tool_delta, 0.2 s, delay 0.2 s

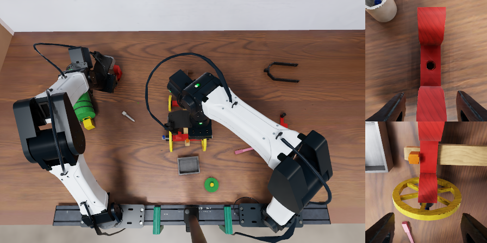R 48 657 207, 3 100 -4, -3 4 100, 54. L -290 747 434, 12 87 48, 97 0 -25, 44. Camera 794, 0 94 34, 100 0 0

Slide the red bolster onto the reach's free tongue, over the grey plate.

R505499533499503501491 L500500500500500500459
